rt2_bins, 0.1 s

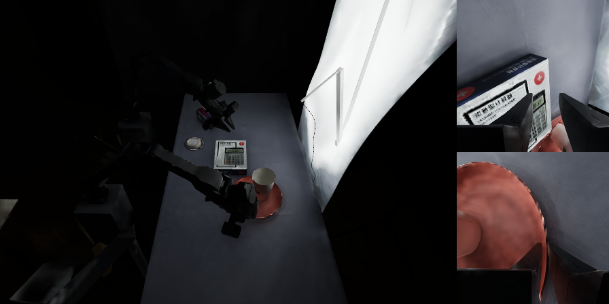R 574 -341 27, 50 17 -85, -32 -87 -36, 4. L 509 51 104, 62 -24 -74, 74 -10 66, 23. Camera 520 -871 849, -2 72 -69, 100 2 -1

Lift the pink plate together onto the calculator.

0 125 129 128 128 128 128 255 127 126 128 130 127 126 185
